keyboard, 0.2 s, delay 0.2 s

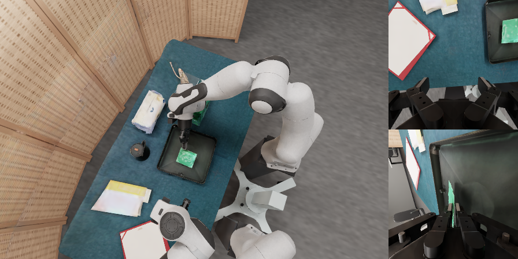R -53 1195 275, -2 58 -81, 24 79 56, 5. L -59 976 -67, 0 100 0, 46 0 89, 84. Camera 1272, 0 96 29, 100 0 0

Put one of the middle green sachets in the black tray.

R> d2 w4 z16
